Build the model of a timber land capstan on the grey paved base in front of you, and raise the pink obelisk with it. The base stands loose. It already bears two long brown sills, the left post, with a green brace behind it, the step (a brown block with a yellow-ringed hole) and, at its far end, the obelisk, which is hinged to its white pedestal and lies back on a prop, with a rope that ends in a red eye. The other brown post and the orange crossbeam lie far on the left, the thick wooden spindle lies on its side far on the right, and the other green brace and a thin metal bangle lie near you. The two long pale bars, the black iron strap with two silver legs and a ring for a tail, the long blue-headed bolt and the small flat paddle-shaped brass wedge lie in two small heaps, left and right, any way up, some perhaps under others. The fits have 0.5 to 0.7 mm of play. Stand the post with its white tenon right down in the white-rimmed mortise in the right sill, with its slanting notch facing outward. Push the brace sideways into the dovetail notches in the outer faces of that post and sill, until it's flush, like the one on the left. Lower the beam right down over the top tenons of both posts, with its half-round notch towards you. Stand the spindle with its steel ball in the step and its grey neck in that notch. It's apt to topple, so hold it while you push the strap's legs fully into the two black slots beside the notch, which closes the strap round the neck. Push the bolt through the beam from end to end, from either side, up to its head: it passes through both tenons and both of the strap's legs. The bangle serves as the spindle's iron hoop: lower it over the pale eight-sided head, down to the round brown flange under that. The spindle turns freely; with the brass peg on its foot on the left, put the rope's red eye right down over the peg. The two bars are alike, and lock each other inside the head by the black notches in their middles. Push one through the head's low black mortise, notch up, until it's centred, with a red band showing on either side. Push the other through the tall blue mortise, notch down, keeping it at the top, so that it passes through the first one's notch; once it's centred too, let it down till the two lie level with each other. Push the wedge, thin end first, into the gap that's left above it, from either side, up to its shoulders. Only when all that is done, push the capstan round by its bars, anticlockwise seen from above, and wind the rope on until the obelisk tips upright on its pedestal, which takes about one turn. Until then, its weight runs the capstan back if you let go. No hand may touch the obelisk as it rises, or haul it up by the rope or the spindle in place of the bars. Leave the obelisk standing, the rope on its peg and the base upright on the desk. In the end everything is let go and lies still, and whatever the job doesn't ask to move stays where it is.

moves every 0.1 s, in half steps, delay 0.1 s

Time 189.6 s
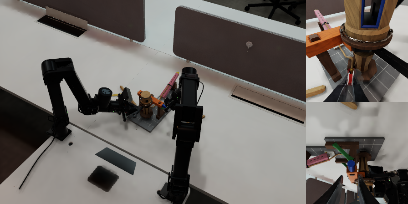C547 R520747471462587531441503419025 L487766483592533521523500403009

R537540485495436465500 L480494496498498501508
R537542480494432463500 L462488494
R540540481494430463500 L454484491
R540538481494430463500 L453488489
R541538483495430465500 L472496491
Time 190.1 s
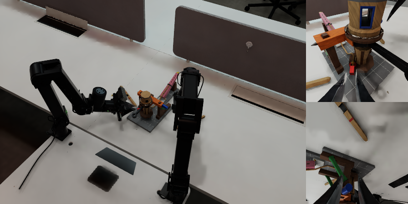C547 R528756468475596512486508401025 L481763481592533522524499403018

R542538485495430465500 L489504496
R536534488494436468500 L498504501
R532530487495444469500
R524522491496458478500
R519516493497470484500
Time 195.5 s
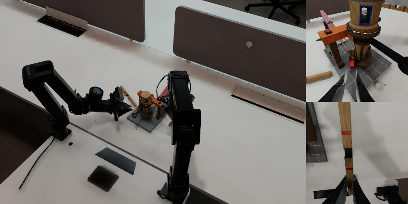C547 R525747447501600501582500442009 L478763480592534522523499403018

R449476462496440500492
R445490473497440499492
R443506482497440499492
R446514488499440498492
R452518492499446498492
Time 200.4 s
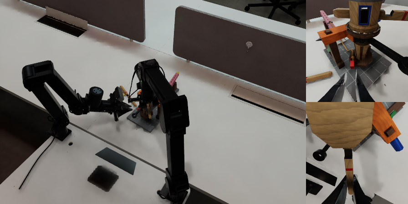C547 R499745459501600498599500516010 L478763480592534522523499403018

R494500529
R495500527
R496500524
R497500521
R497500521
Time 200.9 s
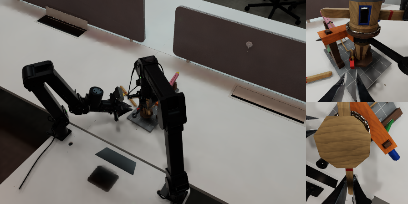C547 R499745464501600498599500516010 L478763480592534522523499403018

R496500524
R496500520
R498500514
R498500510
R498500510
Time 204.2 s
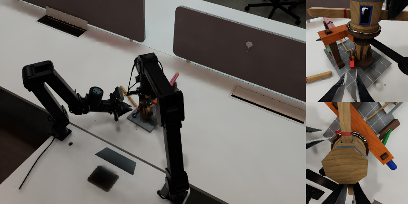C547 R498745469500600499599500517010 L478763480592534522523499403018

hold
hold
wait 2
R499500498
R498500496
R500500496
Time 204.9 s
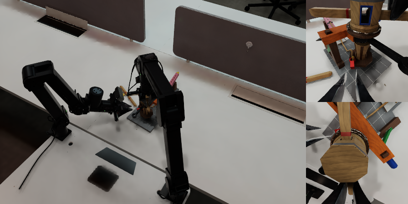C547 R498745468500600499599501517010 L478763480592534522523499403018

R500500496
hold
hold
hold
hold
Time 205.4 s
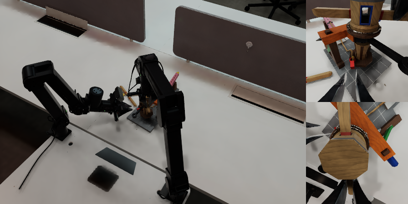C547 R498745467500600498599501517010 L478763480592534522523499403018

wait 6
R499500503500500500514 L480464518495510494500
R501500502500500500513 L458430537490522487500
R501486502500500500508 L452424534481522491500
R502470504 L452440520471518498500
R501460502 L481480526454498515500
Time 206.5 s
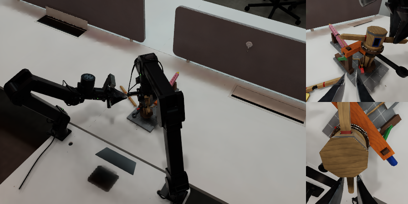C547 R498744467500600498599500517022 L471749489595527513516490402018

R502462499 L511512537442482527500
R502478499 L522530547439468535500
R501492497 L521532550442462536500
L518534547444458537500
L514536544445456539500
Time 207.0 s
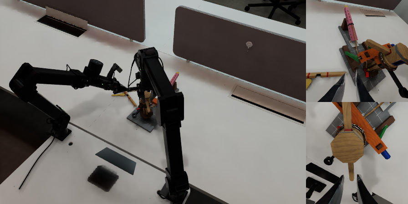C547 R498738467500600498599500517022 L474750500585551514539458418018

L508538540451452541505
L504540536453450542505
L497540532457448544500
L493540532462448546500
L487538528467446548500
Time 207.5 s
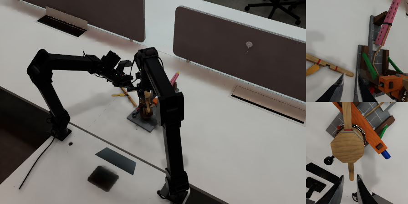C547 R498738467500600498599500517022 L477757510557580518578454458023

L481538525473444550500
L474532521479444554500
L472530520484444556500
L465522519493444556505
L461518516500444557505
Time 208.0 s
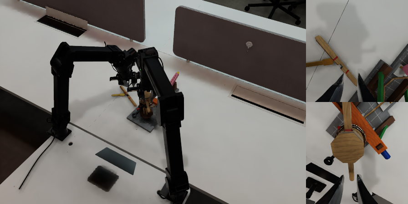C547 R498738467500600498599500517022 L476764517515597518599485502024

L459508517510446559500
L457502516516448563500
L457492516521458559500
L458486515525466553500
L467484509520476539500
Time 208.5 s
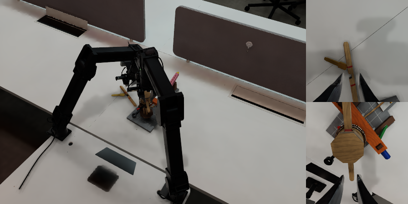C547 R498738467500600498599500517022 L472766522467591525589522539027

L472486506516484530500
L479488503508492518500
L483492501503498512500
L487492500502500508500
L488494499502500508500
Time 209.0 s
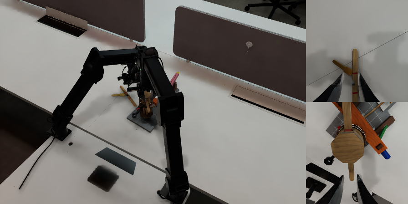C547 R498738467500600498599500517022 L470765524453584528582530549027

L488494499502500508500
L488494499502502508500
L491494500
L495496498
L497498499
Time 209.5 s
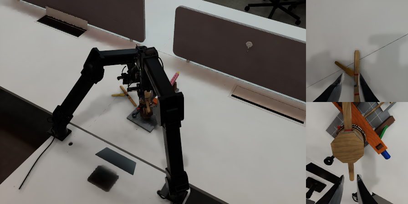C547 R498738467500600498599500517022 L468764524450582528581532549027

hold
hold
hold
L494528505
L488556508498498501500
L493548508
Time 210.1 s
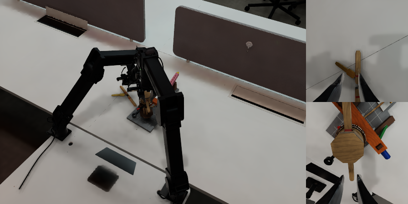C547 R498738467500600498599500517022 L467767523449581528581534549027

L494536511
L493536508
L493532508
L492526511
L495514509
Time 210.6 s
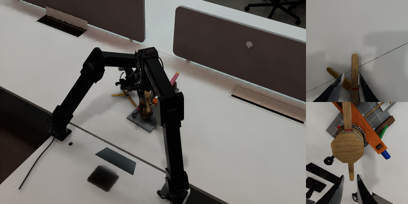C547 R498738467500600498599500517022 L465775525449581527580534549027

L500506504
L501500502500500500473
L501500502500500500473
L499500503500500500486
L498502501500500500489
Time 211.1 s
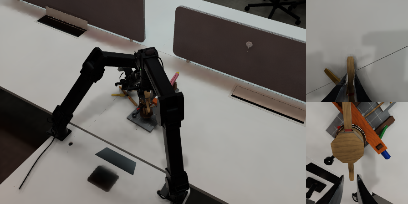C547 R498738467500600498599500517022 L464777526449582527580534549012

L500502500500500500489
L501500502500500500489
L501492502
L500482500
L497464499
L497450499
L497460499
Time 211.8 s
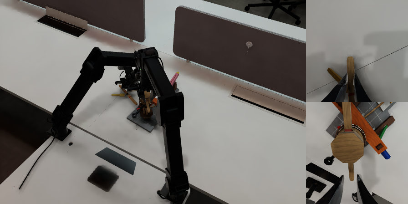C547 R498738467500600498599500517022 L464773526449581527580534549012

L496482497
L496496497
hold
hold
L499496498
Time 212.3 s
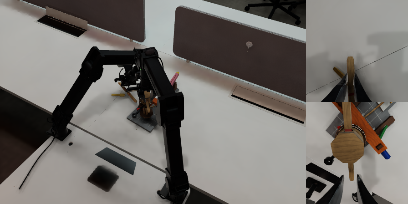C547 R498738467500600498599500517022 L464770526449581527580534549012

L500496500
hold
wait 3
L505502529510504480490
L507504558523506459490
L516506581532508445490
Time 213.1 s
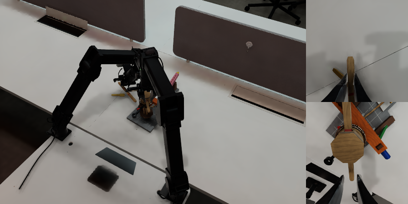C547 R498738467500600498599500517022 L463770528454584531583527549012

L523510587533508443490
L524528566524508456490
L526542547518508467490
L519538526509504482490
L517526512505502491490
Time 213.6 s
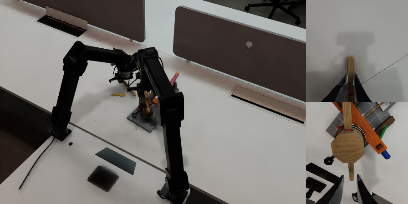C547 R498738467500600498599500517022 L464775541483587547587491548012

L512514507502502495514
L505512502501502497511
L505508502501502497508
L506506504
L506504504
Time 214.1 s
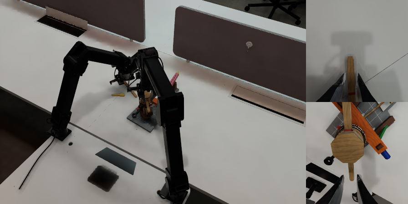C547 R498738467500600498599500517022 L465777542485586549588489547022

L506504504
L506488493
L505474482
L507462477
L509456476
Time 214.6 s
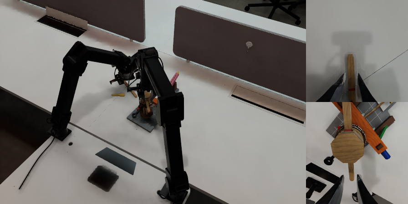C547 R498738467500600498599500517022 L466775541486586548588488546022

L502472486
L497486495
L497494499
L498496501
L499494503
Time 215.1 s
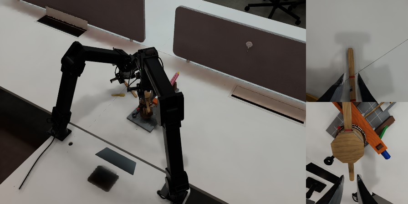C547 R498738467500600498599500517022 L467771538487587548588488546022

L499494503
L498496501
hold
hold
hold
hold
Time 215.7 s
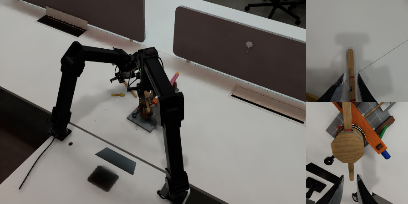C547 R498738467500600498599500517022 L467770538487586549588487546022

L494492511474500492500
L488484521449500482500
L481486525434500478506
L482492513428504478506
L487496501433506480506
L488494499441506481500
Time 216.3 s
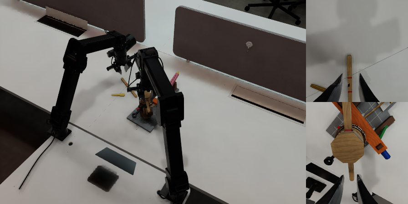C547 R498738467500600498599500517022 L464765546500599513585493553028

L492496493456506485500
L495498489466504489500
L499498489481504493500
L504502489489502496500
L506502493494502496500
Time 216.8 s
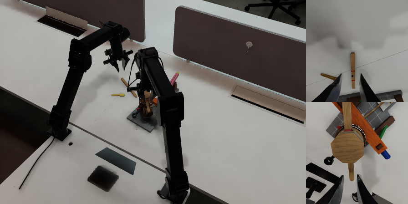C547 R498738467500600498599500517022 L462764547508599489585499553030

L506504493
L504504494
L504504494
L503504496
hold
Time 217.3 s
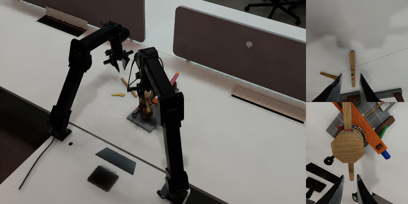C547 R498738467500600498599500517022 L463764547509599487585499552030

hold
hold
hold
L508524485
L518548472498500501500
L526552470
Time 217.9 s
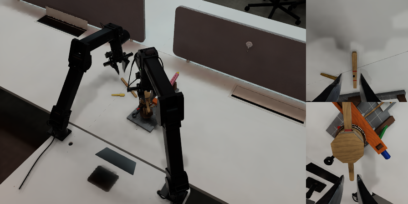C547 R498738467500600498599500517022 L462766545509598485585500552030

L523540483
L514530496
L508524503
L507518501
L505508502
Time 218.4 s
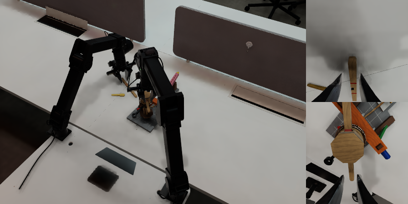C547 R498738467500600498599500517022 L465778540508598484586501552030

L504500503
L503498501501498502470
L503498501501498502470
L502500499501500502484
L499502498501500502490
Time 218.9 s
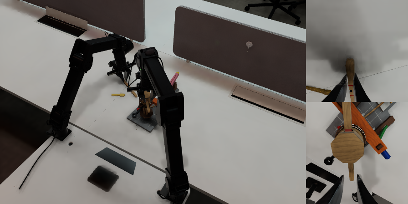C547 R498738467500600498599500517022 L466778541509599485585500552011

L500502500500500500490
L500500500500500500490
L500492500
L498482501
L499464498
L499448498
L499460498
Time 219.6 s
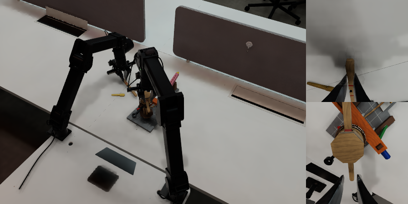C547 R498738467500600498599500517022 L466775541508598485585501552011

L499478498
L500492500
L503494501
L503494501
L500496500
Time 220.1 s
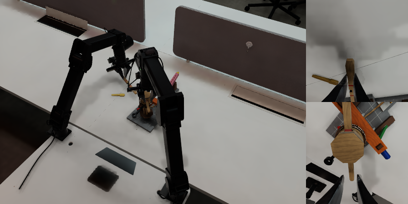C547 R498738467500600498599500517022 L466772541508599485585501552011

L500496500
L501496502
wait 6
R519482509502522519500 L520472467509484487490
R538462515503542539500 L538444436519466474490
R551446520503554549500 L560424426527456463490
R546440518504554551500 L565426430528454460490
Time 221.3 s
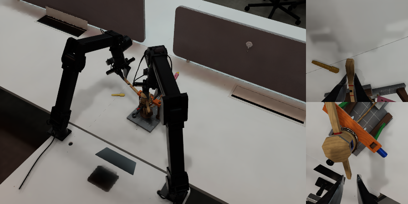C547 R504734469485599500599515500022 L469764532518598494578490561011

R540444514502554552500 L558432431526452461490
R541444516502554552500 L555430434526450461490
R542442518503554554505 L556428436526448461490
R542440520505554553505 L555428434526448461490
R542440520505554553505 L554428435526448461490
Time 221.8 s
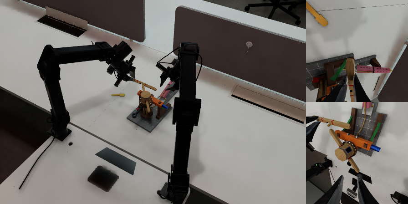C547 R516722474451585517575551458025 L482746511542587525546455577011

R543440522505554553500 L552426436526448461490
R538446520503548549500 L550426437526448461490
R533450520505542544500 L547426434526446461490
R522462514504530531500 L540430444522452463490
R514470511504520522500 L533438453520456467490
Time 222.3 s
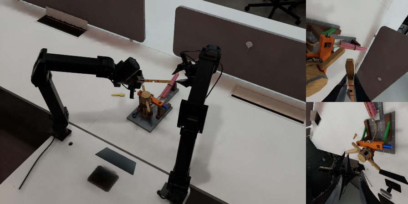C547 R526711478435564542531572437029 L494729492549565558503432573011

R504482505503510512500 L521458470516466477490
R499488503503504507500 L513474481513476485490
R498490501 L506488495507486492490
R498492501 L504496503505492496490
R498494501 L503500505504494498490
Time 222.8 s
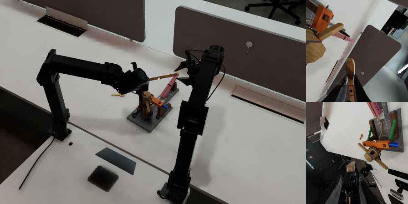C547 R527709479434559546521573435029 L498721485546552572480427565011

R498494501 L503500505
R499494498 L502500504
R499496498
hold
hold
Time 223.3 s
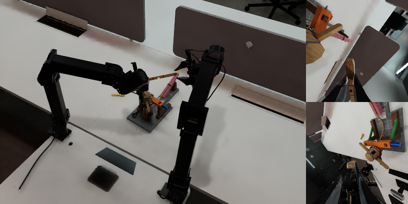C547 R527708479434558547520575437029 L498721486545551574479426564011

hold
hold
hold
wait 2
R487510510
R479520516500498500500
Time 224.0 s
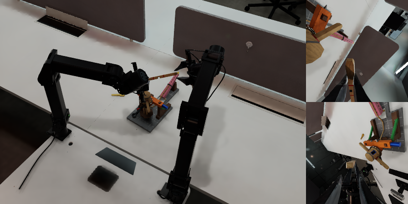C547 R527709479434558547520575437029 L498721486544551574478426564011

R476522520
R489514514
R493510512
R492512511
R492514511
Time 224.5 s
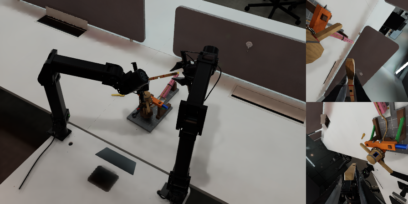C547 R523712482432557546520575437029 L499721486544550574478426564011

R492512511
R497508508
R496508506
R494510507
R493510508
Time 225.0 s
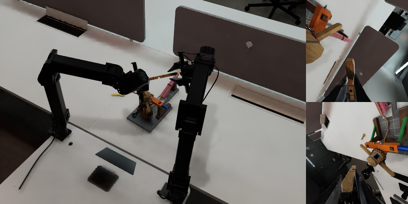C547 R520714483432557546520575437029 L499721486544550574478426564011

R497508508
R502504504
R504502503499500498471
R503504501499500498471
R503504501499500498485
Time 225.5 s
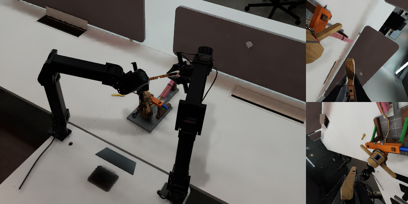C547 R519715484432557546521575437013 L499721486544550574478426564011

R503504501499500498490
R503504501499500498490
R501504502499500498490
R501504502
R503504501
R503502501
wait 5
L500500500498502501514
L500500500498502501514
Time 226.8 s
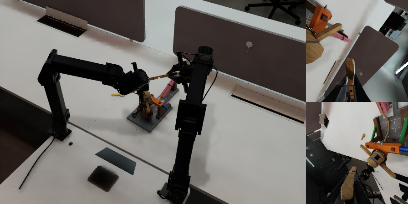C547 R520715484433558546521575437011 L499721486544551574478426564012

L494492487500500500511
R495494498 L487486477
R495494498 L483484477
R495494498 L486490489
R496496500 L488492493
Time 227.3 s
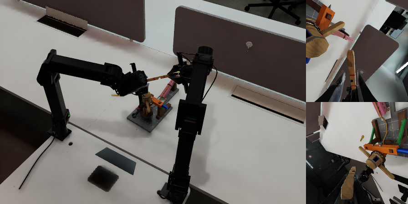C547 R520716484434559546522574437011 L497719482545551573479426564024

R497498499 L488492493
L487492491
L488490493
L489490492
L489490490
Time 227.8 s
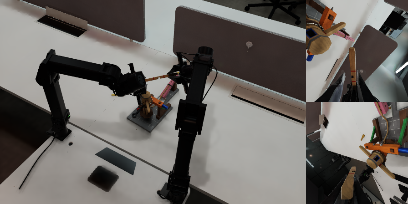C547 R520715484433558546521574437011 L496717479545551573479426564024

L490494493
L493498499
L495498503
L495498503
L495498503
